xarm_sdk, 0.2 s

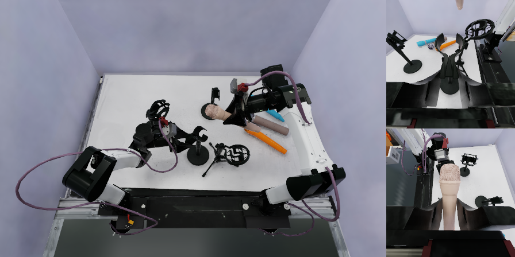R 251 -109 345, 3 90 -42, 100 -5 -3, 34. L 242 19 178, 14 -99 1, -99 -14 1, 39. Camera -156 9 966, 50 0 -87, 0 -100 0
right.set_servo_cartesian([250.7, -109.5, 345.5, -176.0, -64.8, 83.6])
right.set_gripper_position(338)
left.set_servo_cartesian([242.0, 19.2, 177.5, 57.5, -89.3, 40.7])
left.set_gripper_position(383)

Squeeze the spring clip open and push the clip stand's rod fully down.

right.set_servo_cartesian([248.3, -138.4, 334.2, -182.1, -62.6, 86.7])
right.set_gripper_position(0)
left.set_servo_cartesian([232.5, 24.0, 148.4, 121.1, -83.6, -23.0])
left.set_gripper_position(0)
